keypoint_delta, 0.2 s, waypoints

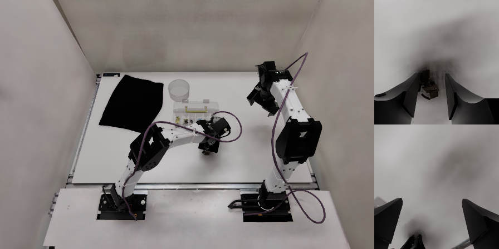R 339 788 571, 29 91 29, 71 -1 -70, 86. L 94 937 438, 11 92 37, 96 0 -28, 39. Camera 954, -1 85 52, 100 1 0

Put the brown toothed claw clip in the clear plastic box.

R500500500503500496497500503 L499511500500503497492501499
